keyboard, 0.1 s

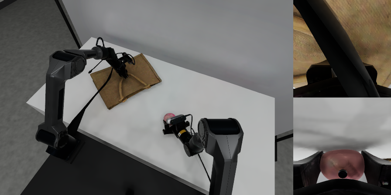R 134 762 305, -29 55 78, -94 -2 -34, 62. L -133 726 599, 29 94 16, -51 1 86, 13. Camera 779, 0 86 51, 100 0 0

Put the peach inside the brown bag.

R> x12 L> w1 x13
